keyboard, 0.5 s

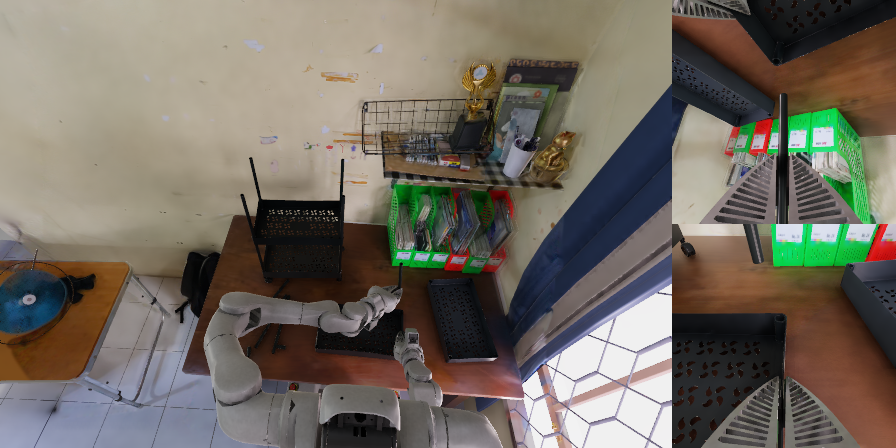R 295 1357 511, 5 71 70, 100 0 -7, 4. L 257 1166 612, 58 56 60, -77 14 62, 10. Camera 1389, 1 78 62, 100 -2 0

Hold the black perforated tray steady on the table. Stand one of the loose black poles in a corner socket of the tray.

R> x4 L> d17 f51 s12 i4 e5 j5 x10
